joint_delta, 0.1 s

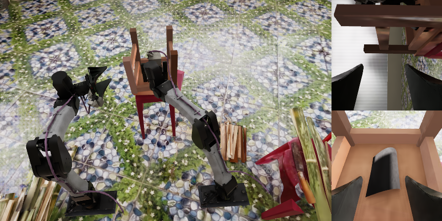R joints 35 130 126 -14 31 9, 570 -10 521, 96 4 -27, 5 -100 0, 74. L joints 6 98 78 18 75 91, 471 203 615, 36 -93 0, -1 0 -100, 73. Camera -153 -43 1234, 56 -2 -83, -5 -100 -2

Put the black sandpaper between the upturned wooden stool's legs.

R504492510481503501499 L500500500500500500501
